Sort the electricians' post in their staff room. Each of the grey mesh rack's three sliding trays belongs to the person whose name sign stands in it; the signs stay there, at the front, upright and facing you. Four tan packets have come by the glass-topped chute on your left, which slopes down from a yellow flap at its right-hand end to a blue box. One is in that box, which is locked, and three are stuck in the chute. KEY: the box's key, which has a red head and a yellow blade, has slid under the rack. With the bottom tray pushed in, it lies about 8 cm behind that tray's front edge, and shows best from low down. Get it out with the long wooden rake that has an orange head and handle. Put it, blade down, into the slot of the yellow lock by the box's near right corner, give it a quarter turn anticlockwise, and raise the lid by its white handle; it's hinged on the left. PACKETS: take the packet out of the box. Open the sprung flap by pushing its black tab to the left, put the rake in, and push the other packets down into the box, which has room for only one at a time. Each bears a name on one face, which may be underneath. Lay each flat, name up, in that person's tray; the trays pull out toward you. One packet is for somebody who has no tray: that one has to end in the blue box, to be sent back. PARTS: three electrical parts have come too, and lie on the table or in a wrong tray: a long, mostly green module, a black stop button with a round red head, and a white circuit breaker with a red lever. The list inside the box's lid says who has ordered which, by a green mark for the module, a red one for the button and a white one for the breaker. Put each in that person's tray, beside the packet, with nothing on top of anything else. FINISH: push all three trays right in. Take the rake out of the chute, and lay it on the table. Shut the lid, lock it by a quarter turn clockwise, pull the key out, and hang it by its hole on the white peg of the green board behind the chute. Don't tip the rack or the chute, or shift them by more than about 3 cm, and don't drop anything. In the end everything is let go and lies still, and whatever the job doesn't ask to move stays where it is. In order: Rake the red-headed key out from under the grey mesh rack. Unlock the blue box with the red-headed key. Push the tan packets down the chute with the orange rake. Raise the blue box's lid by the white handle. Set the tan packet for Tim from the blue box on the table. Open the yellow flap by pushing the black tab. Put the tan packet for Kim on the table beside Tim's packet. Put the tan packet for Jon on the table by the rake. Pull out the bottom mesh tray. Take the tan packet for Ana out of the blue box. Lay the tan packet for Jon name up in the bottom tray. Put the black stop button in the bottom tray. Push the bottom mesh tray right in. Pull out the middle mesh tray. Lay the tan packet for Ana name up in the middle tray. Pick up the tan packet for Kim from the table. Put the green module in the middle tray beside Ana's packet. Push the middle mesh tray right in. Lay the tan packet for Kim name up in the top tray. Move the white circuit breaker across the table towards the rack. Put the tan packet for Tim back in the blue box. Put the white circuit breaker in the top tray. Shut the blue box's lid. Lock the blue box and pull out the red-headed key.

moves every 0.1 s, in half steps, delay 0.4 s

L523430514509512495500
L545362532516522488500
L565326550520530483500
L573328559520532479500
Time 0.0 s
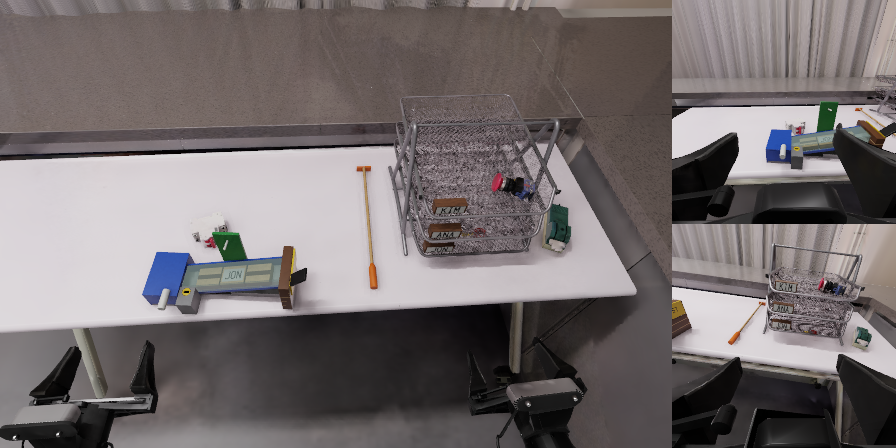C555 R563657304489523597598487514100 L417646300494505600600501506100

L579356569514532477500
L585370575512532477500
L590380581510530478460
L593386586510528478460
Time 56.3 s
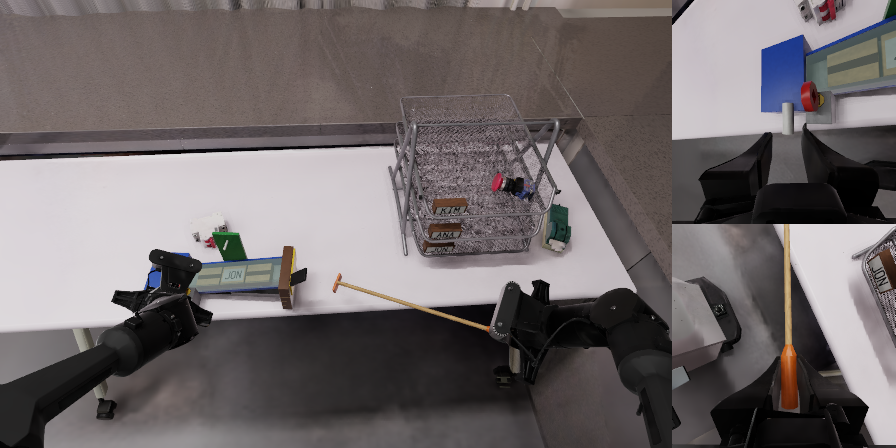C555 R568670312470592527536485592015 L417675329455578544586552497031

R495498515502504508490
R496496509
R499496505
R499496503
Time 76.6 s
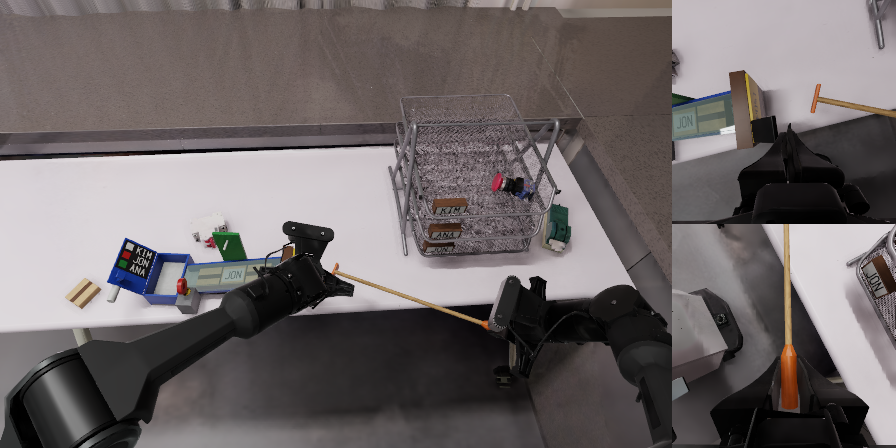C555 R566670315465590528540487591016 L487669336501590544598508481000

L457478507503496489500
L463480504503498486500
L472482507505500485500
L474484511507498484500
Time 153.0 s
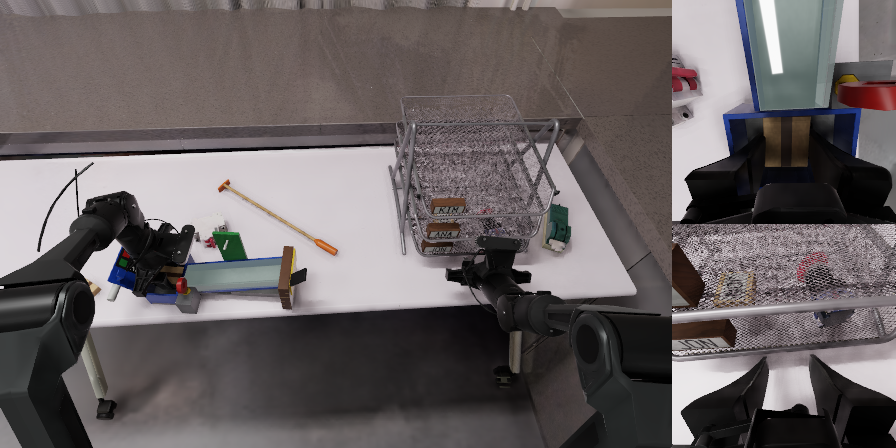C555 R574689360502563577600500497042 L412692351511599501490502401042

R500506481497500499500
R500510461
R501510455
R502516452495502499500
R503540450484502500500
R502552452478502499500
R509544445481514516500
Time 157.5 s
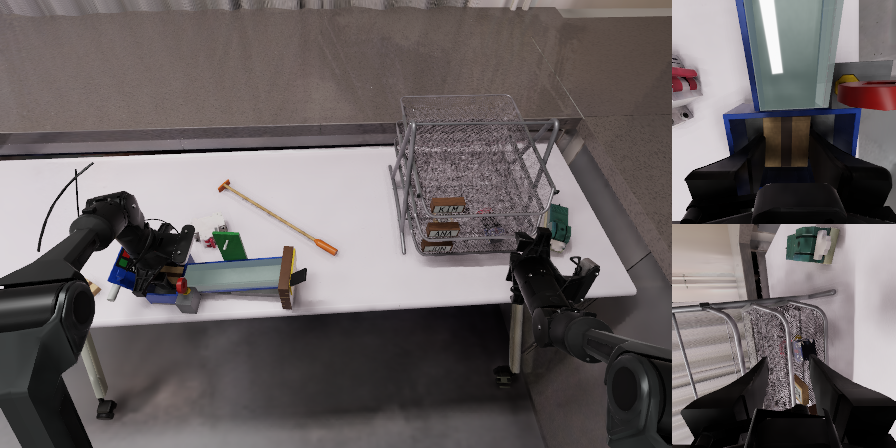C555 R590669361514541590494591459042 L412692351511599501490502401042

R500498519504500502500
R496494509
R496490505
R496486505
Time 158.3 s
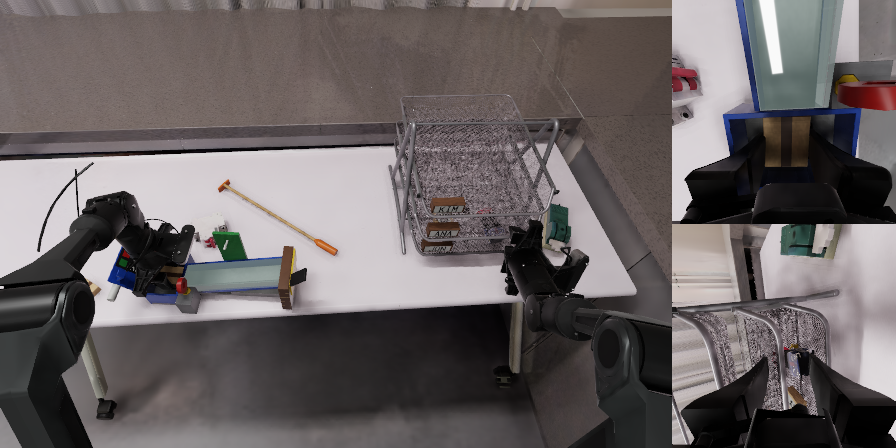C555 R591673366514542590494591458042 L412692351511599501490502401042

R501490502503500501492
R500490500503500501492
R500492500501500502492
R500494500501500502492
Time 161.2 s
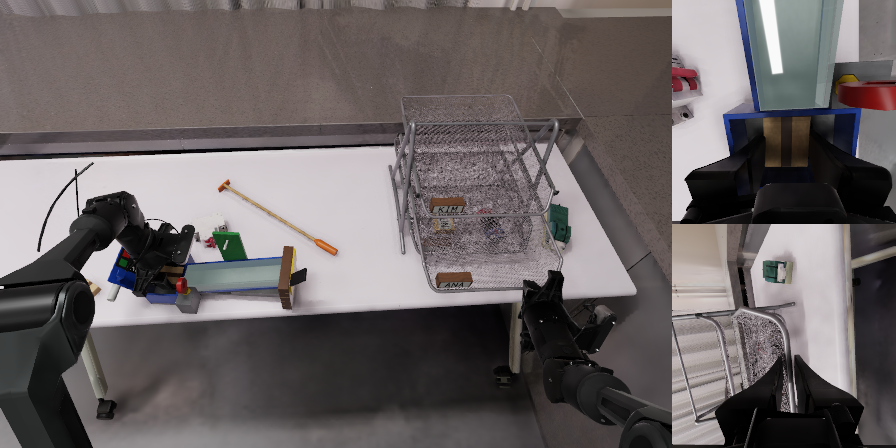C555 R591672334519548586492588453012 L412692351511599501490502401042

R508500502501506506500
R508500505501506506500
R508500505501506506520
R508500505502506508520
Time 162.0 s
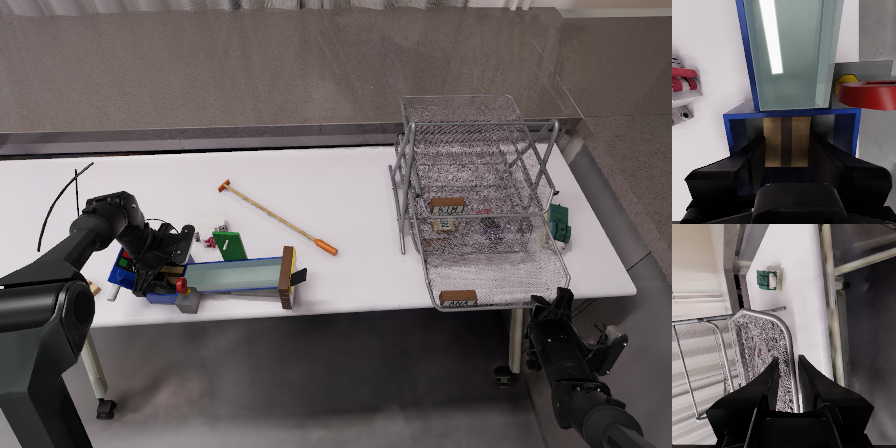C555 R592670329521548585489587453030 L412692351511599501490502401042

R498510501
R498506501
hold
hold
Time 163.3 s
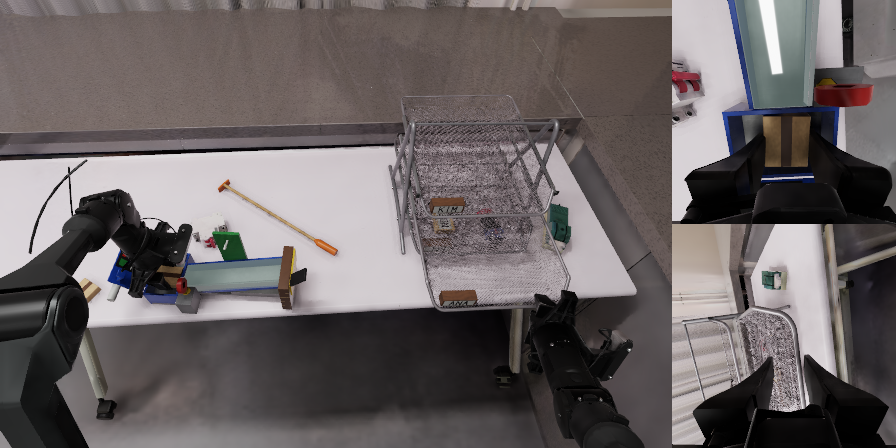C555 R590666324521547586491588454031 L412684348510599505490506401042

R444456531472504535530 L599420459516452460500
R416486520468504556510 L627428471511456449500
R387512502462488558500 L639434471507460442500
R368514493462472550500 L638436469503462438500
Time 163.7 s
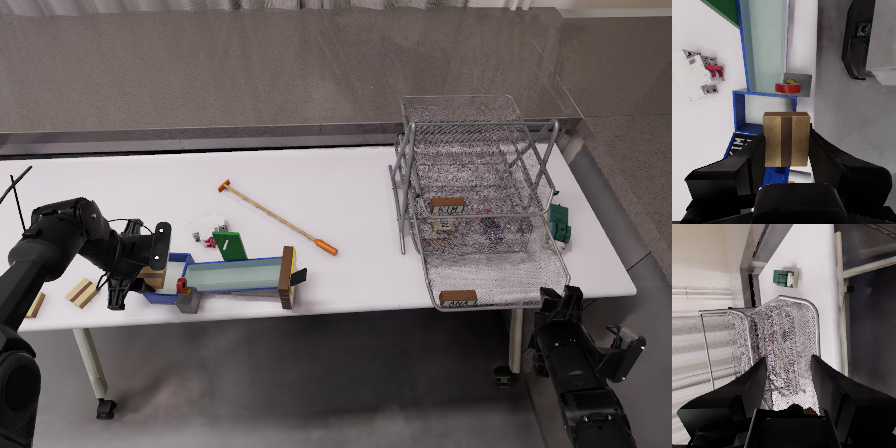C555 R586653325522549584493587451065 L414664337508597522509521403042

R356498488470458543500 L635434461496464435500
R349482485477450539500 L632432456492468432500
R348466479484448540500 L628428449489470430500
R349456474489446539500 L625424444486472429500
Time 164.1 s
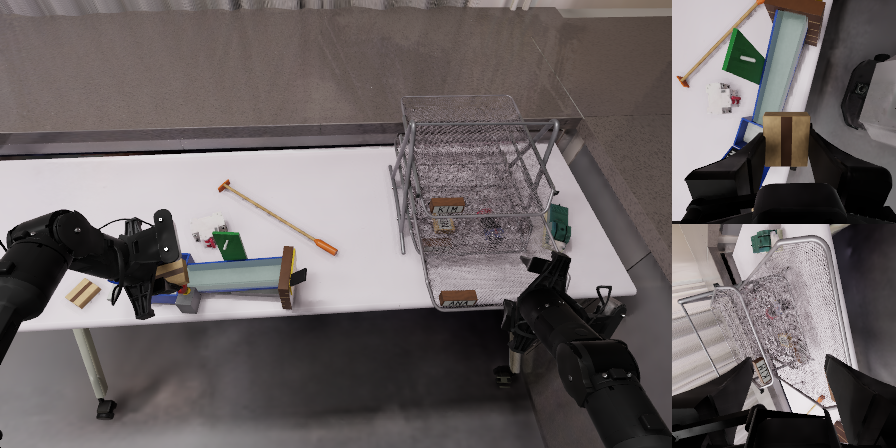C555 R569650329501565576471573438075 L434650330529590533535522409042

R354442466493444539500 L618420436480476428500
R356432462499444540500 L612416433475478427500
R361420455501444541500 L604412429471482424500
R366410447504444542500 L599408424468486423500
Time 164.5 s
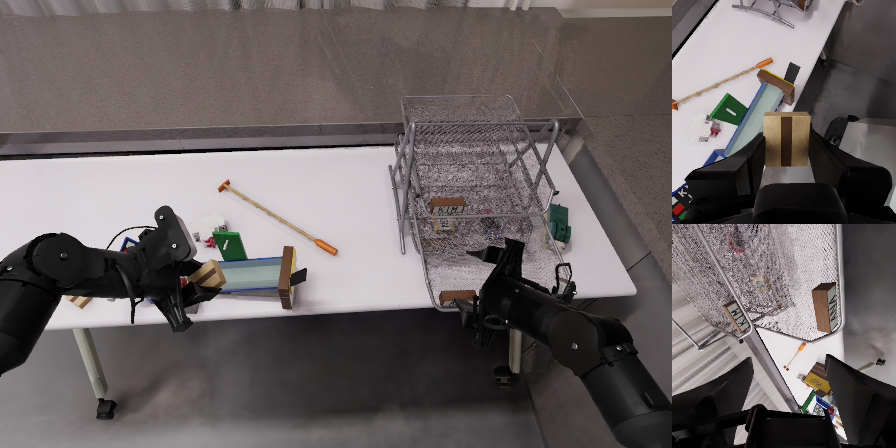C555 R545643328466566567475563426075 L454637320552577537553505416042

R380408443506446541500 L604402440462492420500
R392406441507448543500 L608394459456498414500
R409414440505454539500 L607426523460498429500
R419418439505456536500 L601460579464494444500
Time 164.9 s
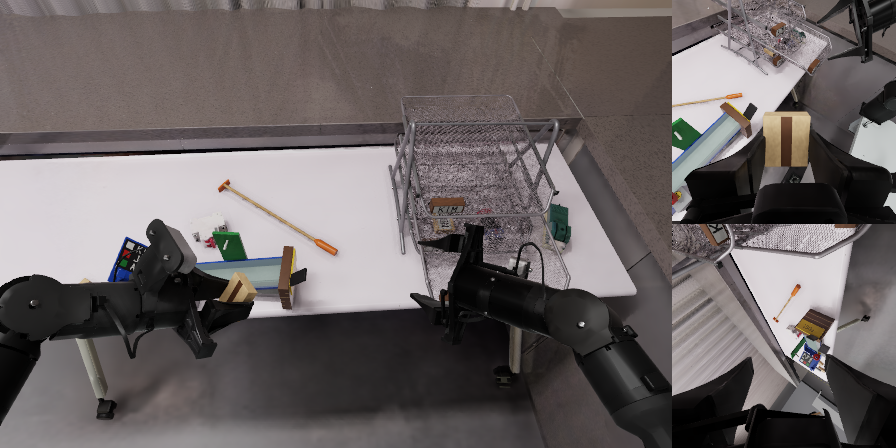C555 R523630324437553557485563424075 L470622305573558536557477421042

R443446448500468528500 L586500609471490464500
R463472457495476519500 L573524615476488475500
R477488465491482512500 L557532596480490482500
R481492467490484511500 L548528576484492484500
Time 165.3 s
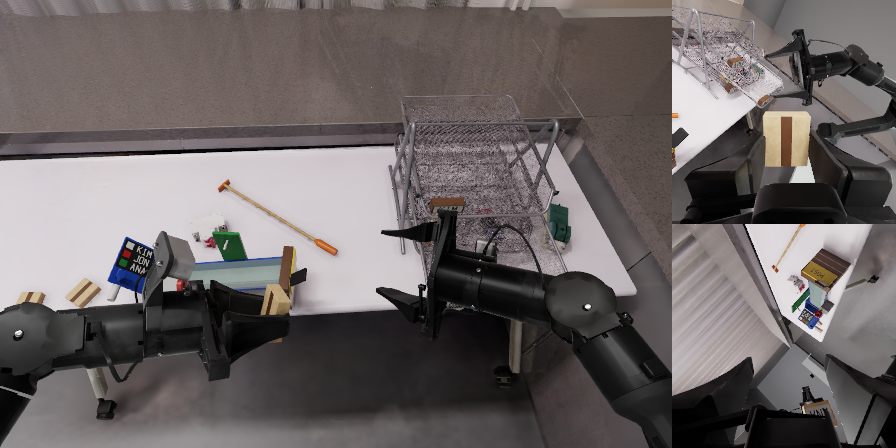C555 R510616320419537546489567427075 L485609299590534526541446426042

R481492467490484511500 L533516552488494488500
R481492467490484511500 L523504535492496491500
R480492466490484511500 L516496523495498491500
R484492470491486508500 L516494519494498490500
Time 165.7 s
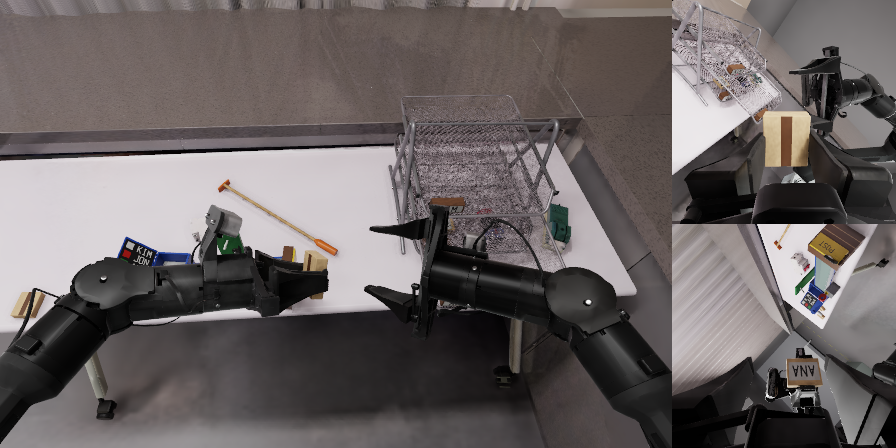C555 R507614318416533543489568428075 L494615314591530527541436435042

R489496478494490506500 L515496517494498490500
R494498485497494502500 L513496518492498491500
R496498493 L509496515496498493500
L507496508
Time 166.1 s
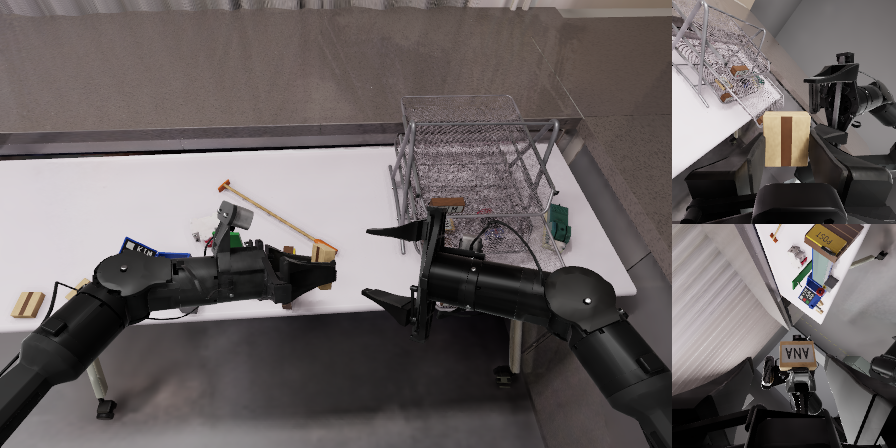C555 R506613316414531539490566426075 L495616316591530528541435436042

L504498502
hold
hold
hold
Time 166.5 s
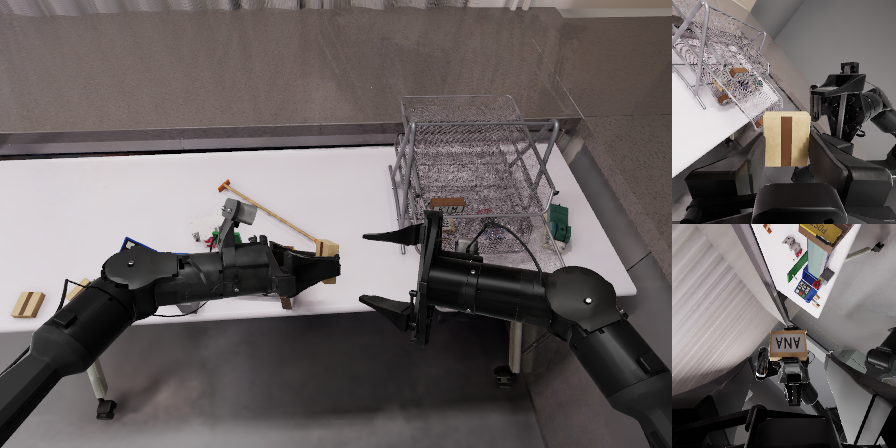C555 R505613315412531537491565424075 L497616318592528528540432438042

hold
R482502509500500500494
R464506517503498501494
R453512526503500501495
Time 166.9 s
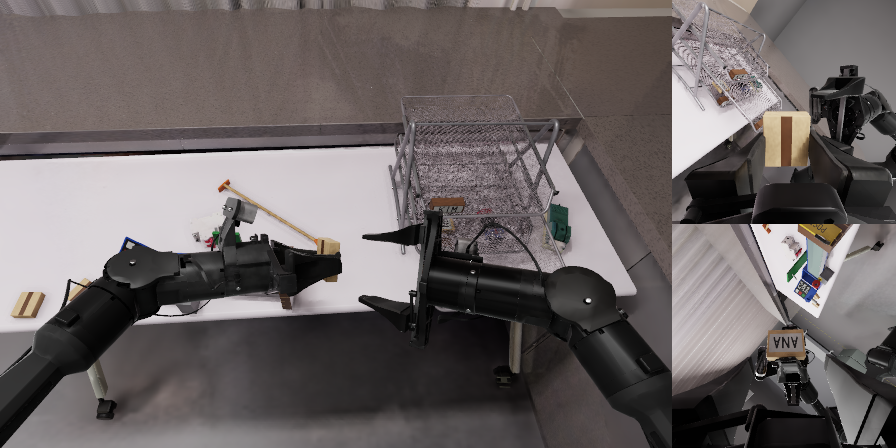C555 R505613314412531536491564424075 L497616318592527529539432438042

R452514533
R459512529
R466510525
R482504517
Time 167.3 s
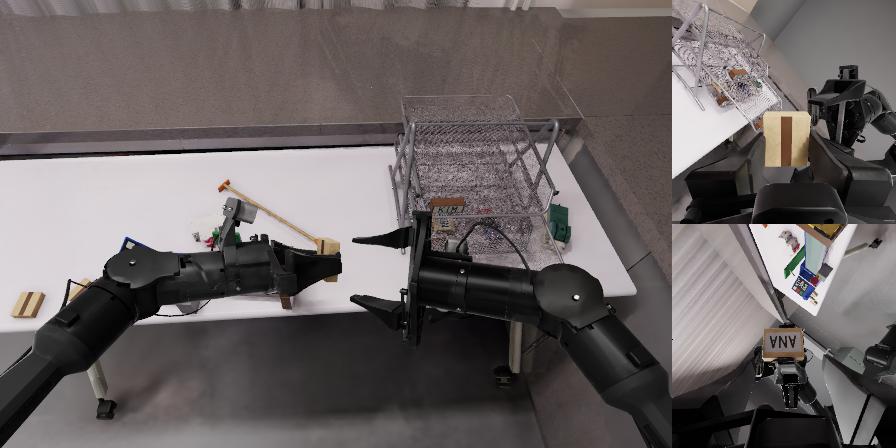C555 R500614315411531534493564423069 L497616318592527529539432438042

R493498511504504500500
R500494504
R502494503
R504494502
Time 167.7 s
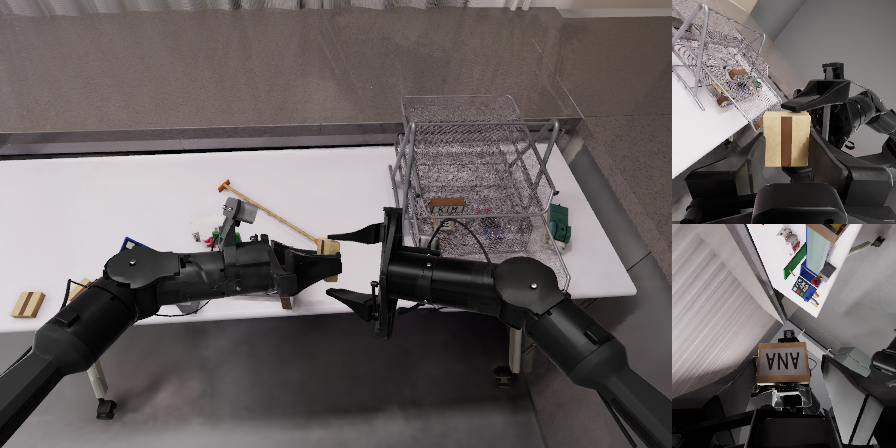C555 R493617318411531534493563423068 L497616318592527529539432438042

R504494502
R504494502503500498494
R503494501502500499494
R502496499502500499488
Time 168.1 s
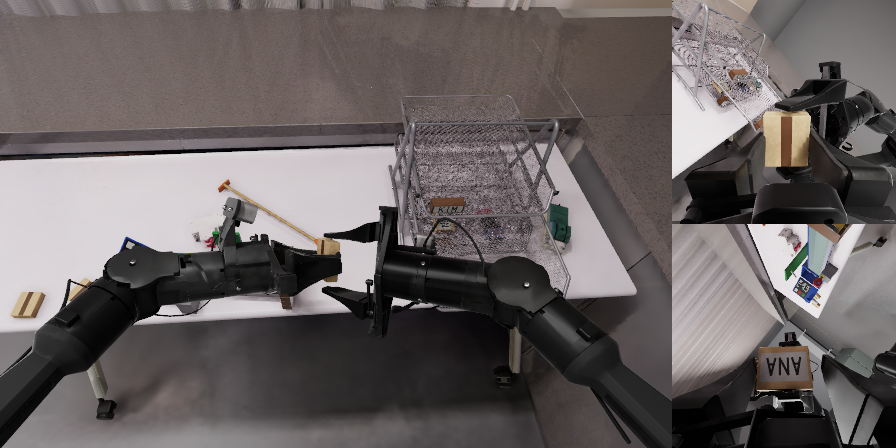C555 R493617319412531535492564423068 L497616318592527529539432438042

R501500497500500500488
R501500497500500500488
R501502497500500500488
R501502497500500500488
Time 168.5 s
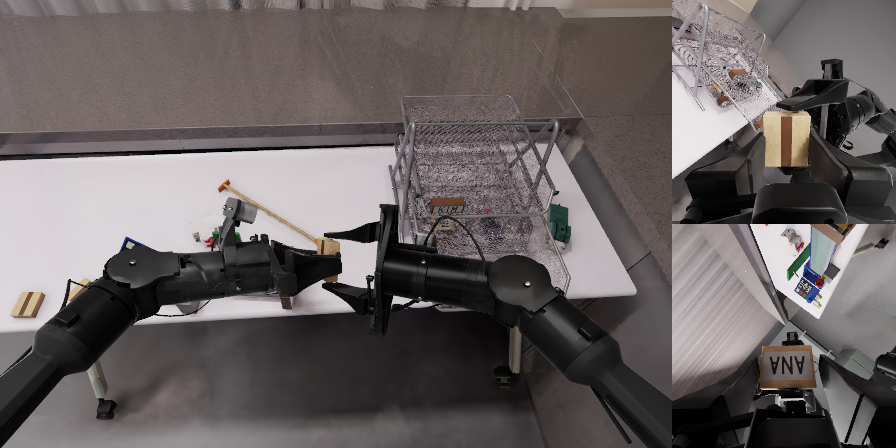C555 R493617319412531536492565424058 L497616318592527529539432438042

R501502497500500500494
R502502499500500500494
R502502499500500500494
R501502497500500500504
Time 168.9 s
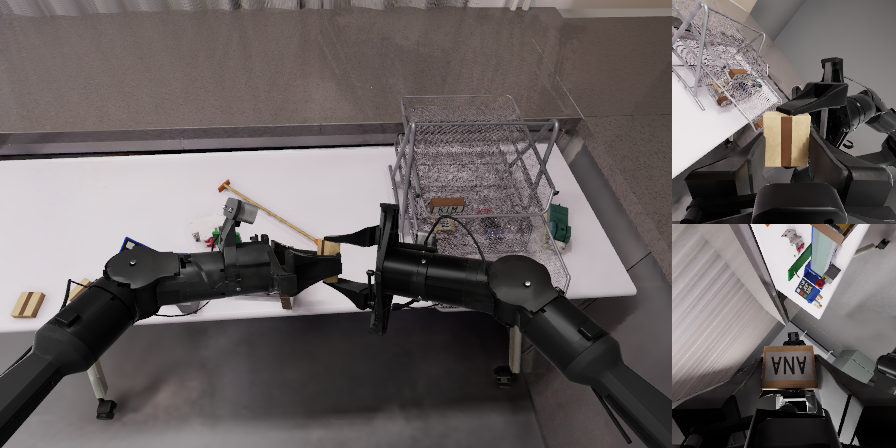C555 R493616320412531536492565424051 L497616318592527528539432438042

hold
hold
hold
L498498501500500500518
L498500501500500500518
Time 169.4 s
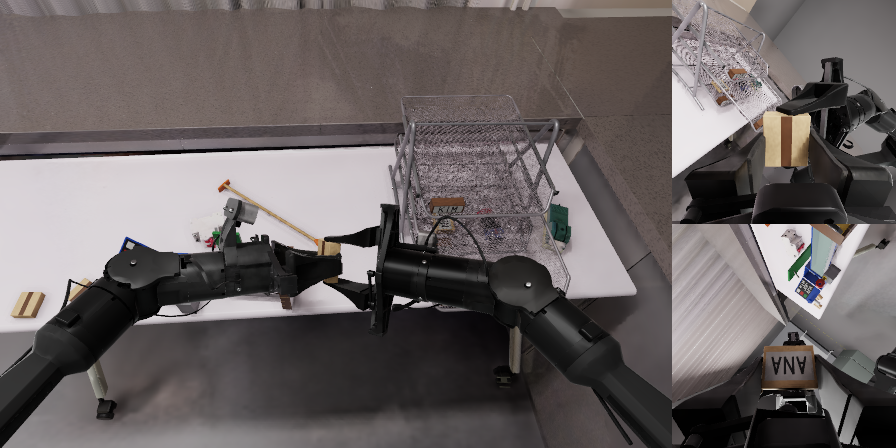C555 R493616319412531536492565424051 L497616318592527528539432438042

L498500501500500500512
R498494501
R498494501
R498494501
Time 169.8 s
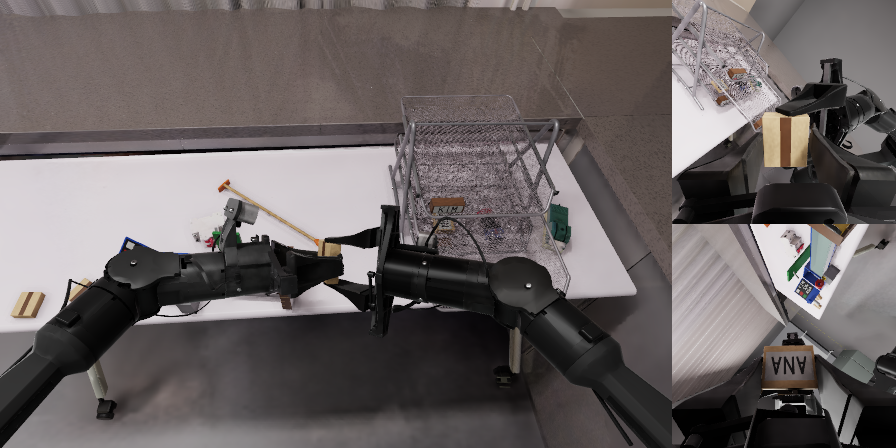C555 R493617319412531536492564424051 L497616318592527528539432438058

R499494503
R499494503
R499496503
hold
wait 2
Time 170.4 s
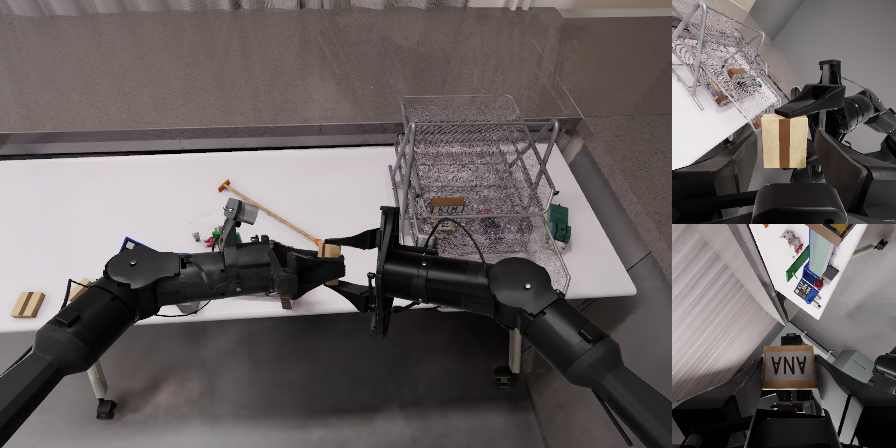C555 R493617319412531536492565424051 L497616318592527528539432438059

R531512498502502492500 L469486495
R561524496506504483500 L438472490503500501500
R586564519518508459500 L417492524504492511500
R591600539525510441500 L409518559503486521500
R601620556533510427500 L405546591501480530500
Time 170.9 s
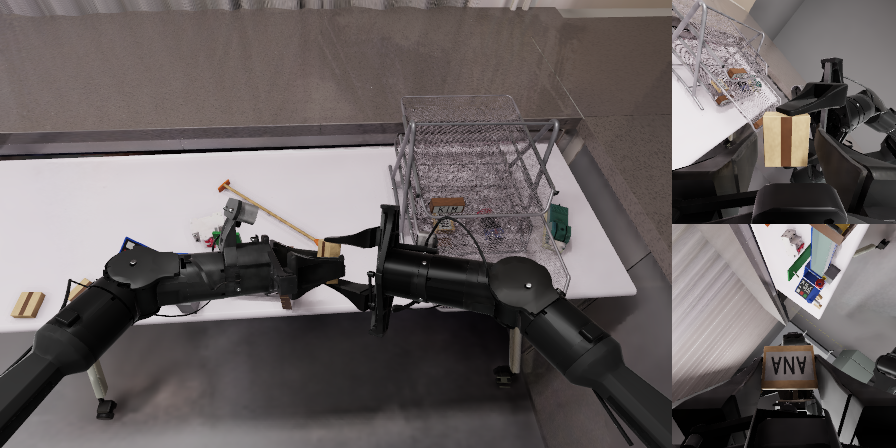C555 R494616320412531537492565425051 L496616318592527528539432438059

R613622565538510419500 L401564608499476533500
R627614569542508414500 L394572607495476535508
R634610569543504409500 L388572602495476535508
R642600567543498404500 L380570592494476534505
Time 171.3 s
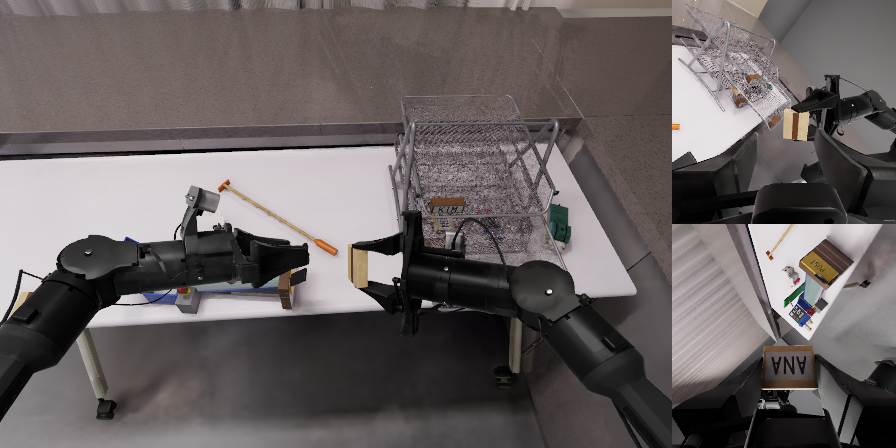C555 R508628323424547544508574434051 L481616325587534534548439438059

R647590563543492400500 L375570586493476532500
R649572558543484397500 L367568577493476532500
R647558555542478395500 L363566570493476532500
R632544549540468395500 L358564559493478532500
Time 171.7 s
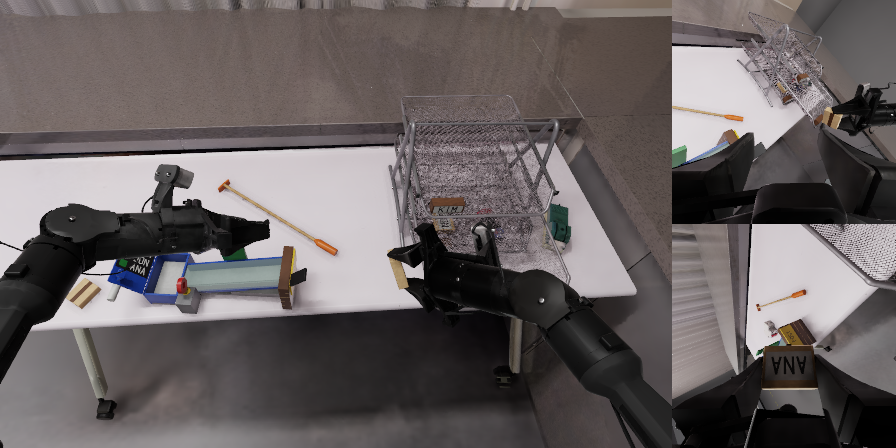C555 R527644332450566556543576451051 L463628342574551543567449446067

R619532548540460395500 L354562552493478532500
R597520545536456404500 L350562541491478531500
R578512542534454412500 L346560534491480531500
R551514546527464435500 L344558523491480531500
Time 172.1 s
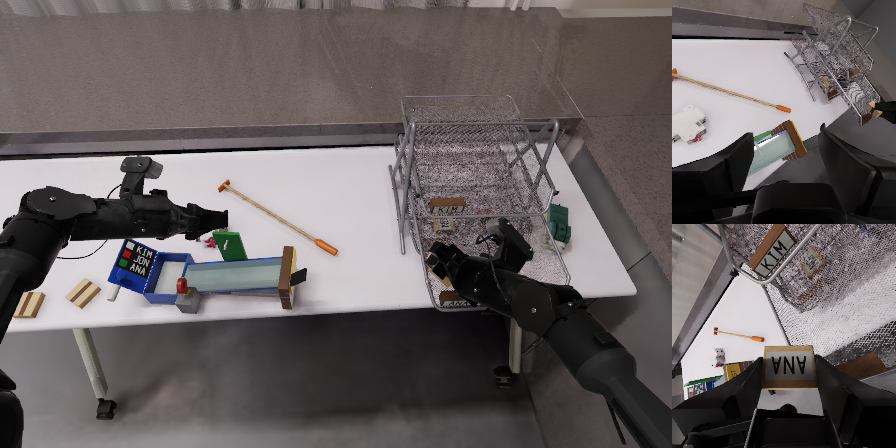C555 R549655338479573565582550471051 L442639353559565548580458457067

R533520552521476457500 L341556515491480531500
R519524551516486476500 L343554505491480531500
R512526547514492485500 L340552498489482532500
R508524537513496490500 L340550489489482532500
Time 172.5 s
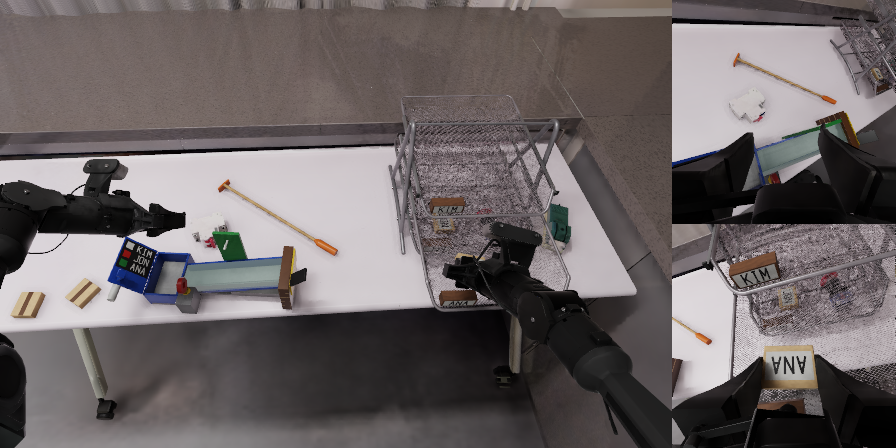C555 R561660342494570571599512497051 L417651359544576548589468469067

R509524530512498493500 L337548481486482532500
R507518524513498495500 L338546471486482532500
R507514519515498494500 L338544462486482532500
R506500518515496494500 L340542451485482530500
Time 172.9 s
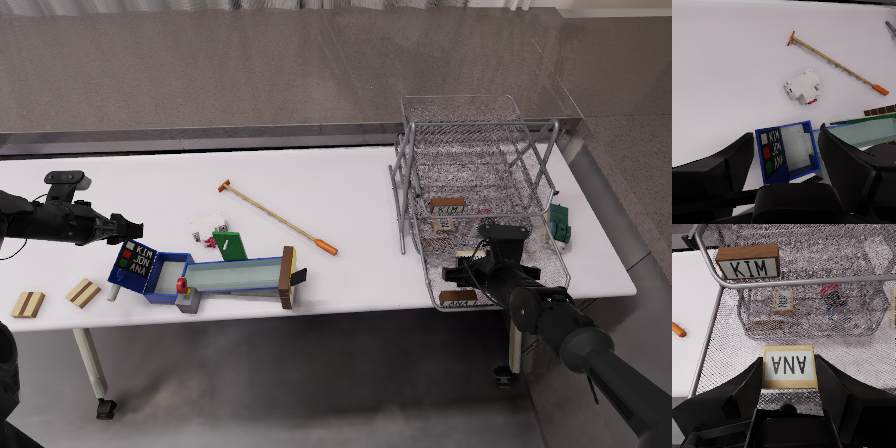C555 R563666348496569572600504503051 L393661359529585545595478480067

R505498513513496495500 L342540445483484531500
R503498510509496495500 L353536441482486529500
R502498508509496495500 L363532438484488528500
R502498508509496495517 L380526436485488525500
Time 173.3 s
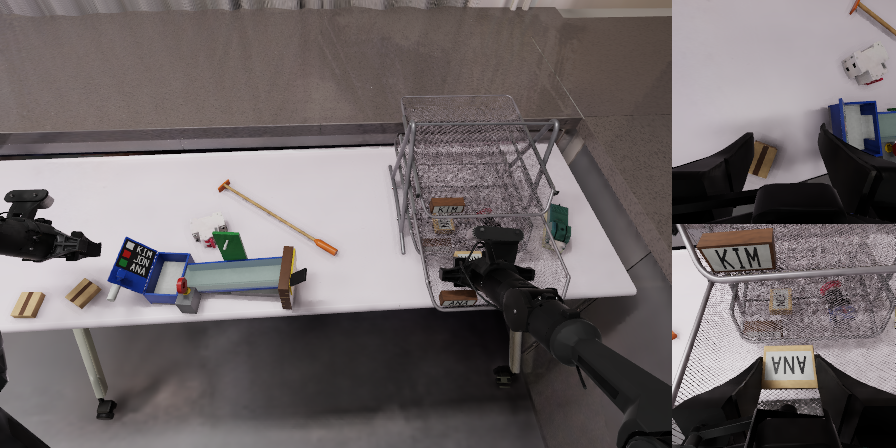C555 R563669350496568573600503502051 L369672353516591537599486490067

R504498507509498495517 L391520439487490524500
R502496508509498495510 L426504458491494520500
R503490510510498497500 L456490477494498517500
R502488511508498498500 L473480490498500515500
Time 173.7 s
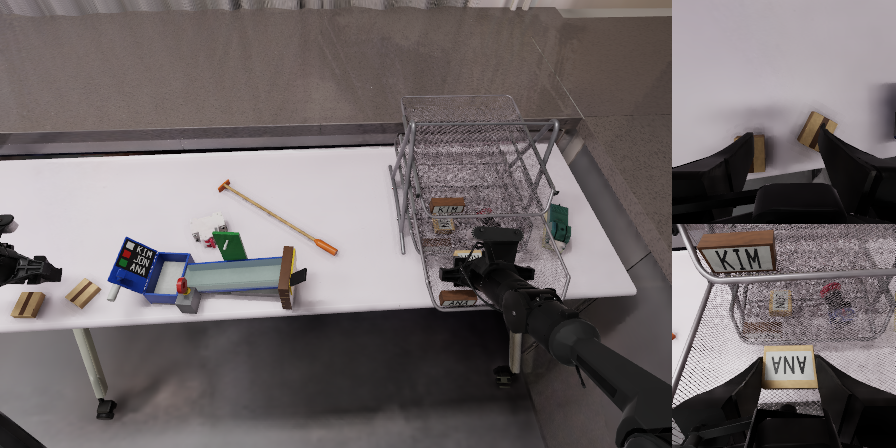C555 R563670350496568574600502503057 L349681343506596529600494499067

R502492508 L480476498500502516500
R502496503 L480476498502502515500
L481476500502502515500
L482476497499502514500
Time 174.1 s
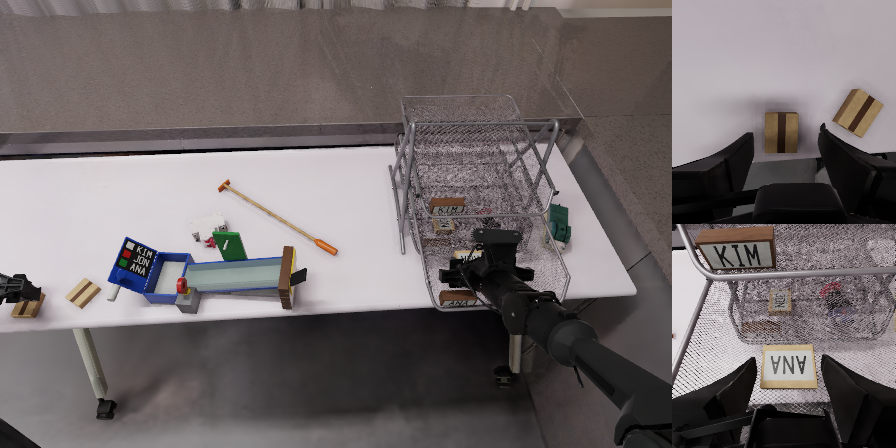C555 R563670350497566575600501504067 L342685338503597524600496502067

L483478499501500513500
L489480502502500511500
L495486503501500506500
L498496501
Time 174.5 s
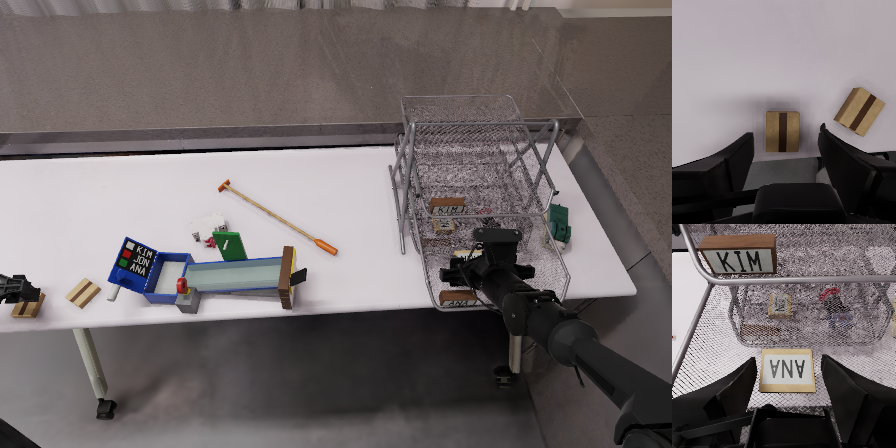C555 R564669351497565576600500504067 L341685337502597524600498502067

hold
hold
hold
R501470490503500501500 L507528496499500498494
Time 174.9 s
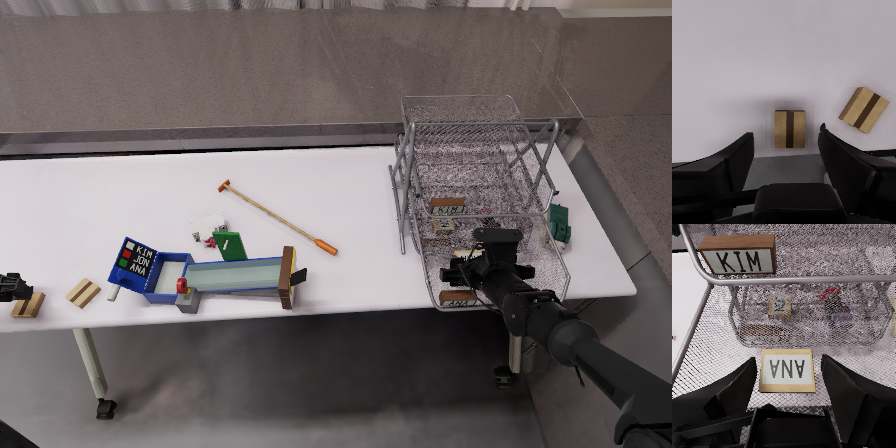C555 R564669351497565576600500504067 L339682338497597524600502500067

R499440479 L511554491499502498494
R501408462 L510562494499502498495
R503388450 L507558500
R522384436499504498500 L503550505
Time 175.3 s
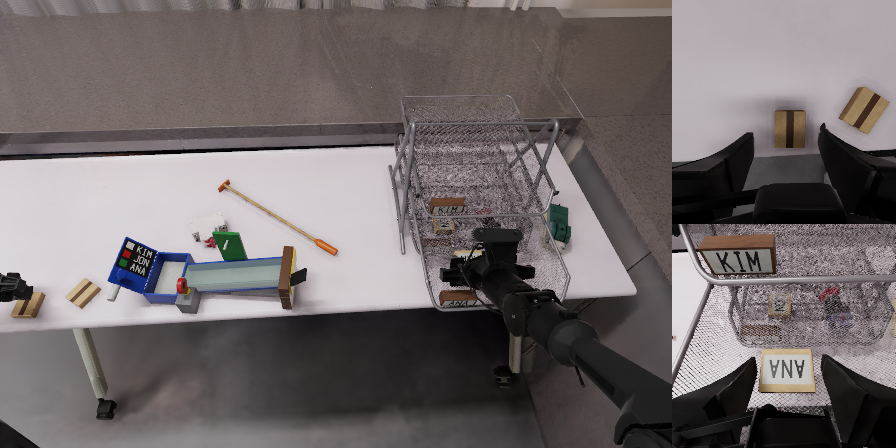C555 R564669351497565576600500504067 L339683337497597524600502501065

R541388424495510496500 L502544508502504499500
R554394412490516494500 L501532506
R561400403485520495500 L503520505
R570428442477522500500 L504512502
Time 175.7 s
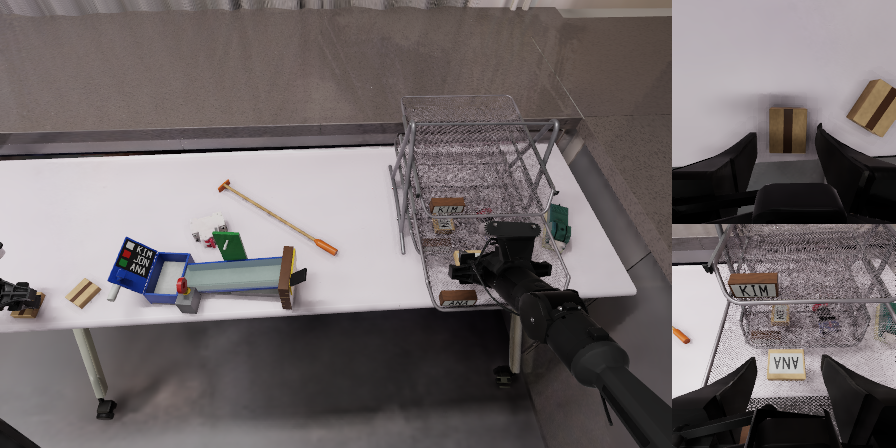C555 R565652344497564577600501503067 L340691336497597524600503501061

R578456482468524510500 L504510502
R579504543467518519500 L504510502
R578546584470514527500 L504510502
R584572599476512530500 L504508502502500499494
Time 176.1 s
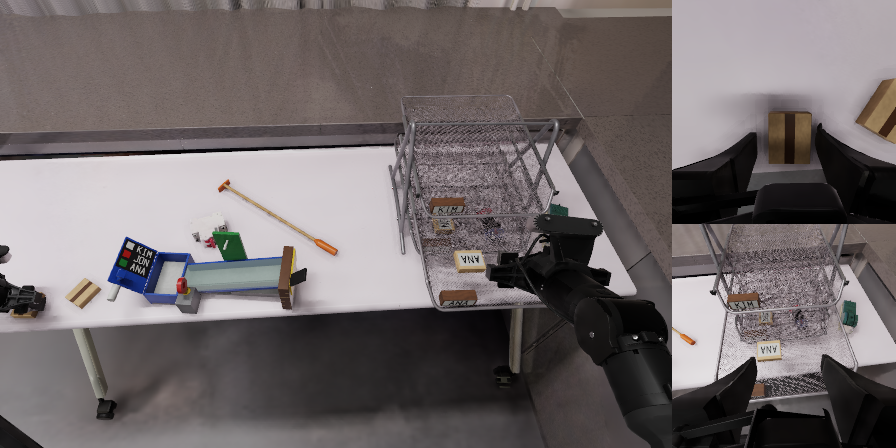C555 R576634331508567574600498491067 L340693337497597524600503500061

R591578597482512532500 L501504502502500499494
R596574587491512531500 L501502502500500500488
R601570579497512530500 L502500499500500500488
R602566574500512528500 L502500499500500500488
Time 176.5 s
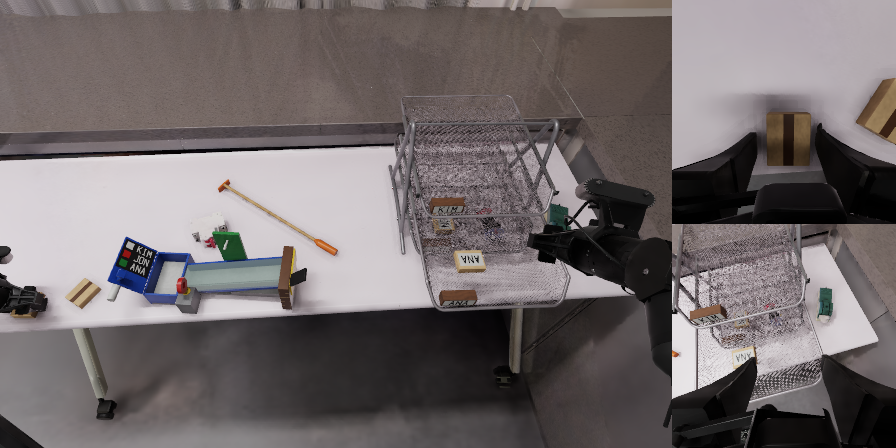C555 R592637341509578562597506478067 L340694337498597524600502500058

R604560573503512524500 L501500497500500500488
R595558581507508519500 L499500498500500500488
R585556587506504515500 L499500498500500500494
R555554595505498509510 L499498498500500500494
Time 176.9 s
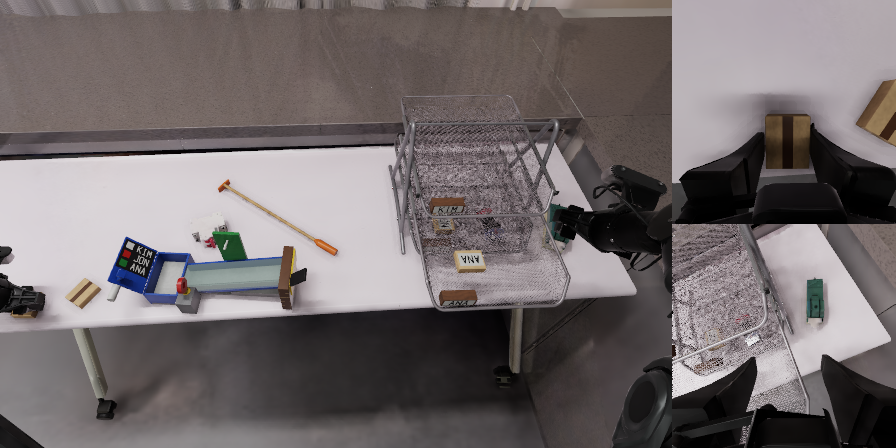C555 R611651354503583556593519467067 L341695337498597525600502500042

R530550601503492505510 L499500498500500500494
R501544592502490503506 L499500498500500500504
R484540582501488502500
R472534559498490504500
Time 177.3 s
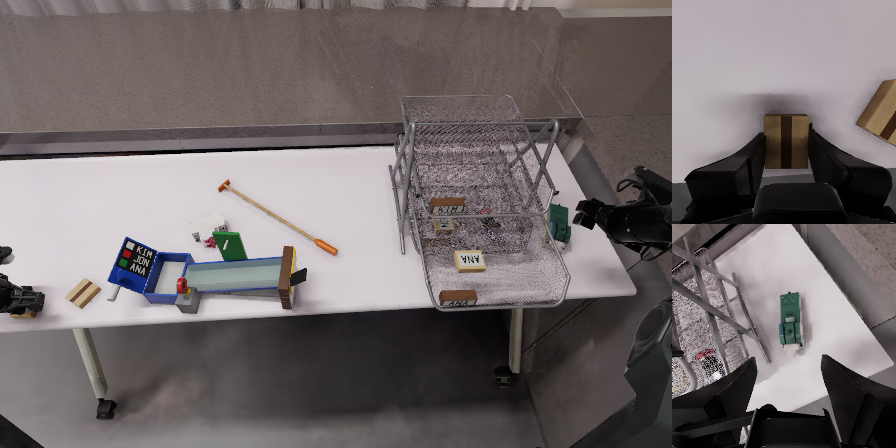C555 R629666368501583556589524461072 L341695337498597525600502500042

R469528542498492504500
R472502524500494504500
R475476513503496505500
R479458508505496504500
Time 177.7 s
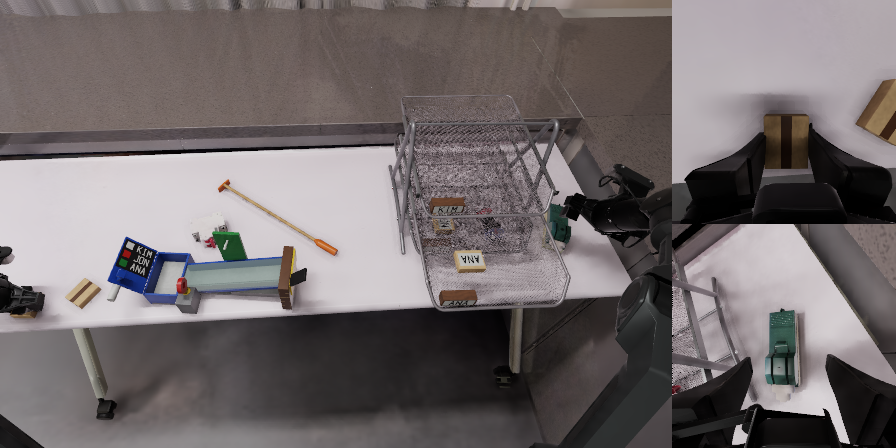C555 R632680381500585553591523464077 L341695337498597525600502500042

R479452508507496503500
R478454506507496503500
R477456504505496504500
R479458503505496504500
